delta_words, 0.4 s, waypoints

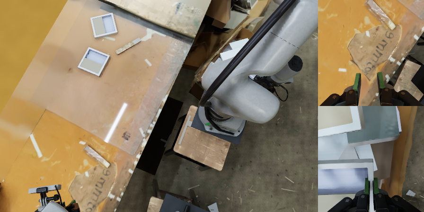R 571 1168 384, -1 100 0, 74 1 -67, 9. L -307 775 -159, -4 98 19, 98 0 18, 32. Camera 1007, 0 97 23, 100 0 0

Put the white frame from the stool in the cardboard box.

R right 3 down 26 away 2 tipaway 0 close 9 L right 1 tipaway 0 close 1
